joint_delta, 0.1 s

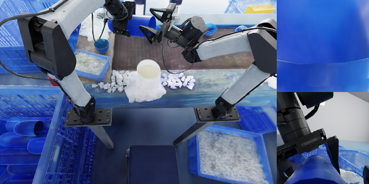R joints 40 92 42 67 -24 -3, 300 35 301, 41 87 27, 87 -46 18, 97. L joints -28 90 90 -58 8 -97, 338 107 246, 41 -38 -83, 80 -29 53, 86. Camera -245 108 665, 49 -5 -87, -4 -100 3

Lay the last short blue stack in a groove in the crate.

R497505493455496500501 L507491505514506505486
